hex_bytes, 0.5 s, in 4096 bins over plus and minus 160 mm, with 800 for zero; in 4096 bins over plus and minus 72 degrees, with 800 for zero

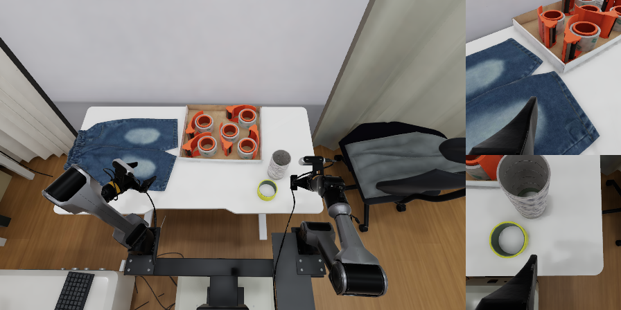R 288 855 352, 0 90 43, 100 0 0, 99. L -356 909 415, 50 49 71, 81 1 -58, 99. Camera 1061, 1 88 48, 100 -1 0

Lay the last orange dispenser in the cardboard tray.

done
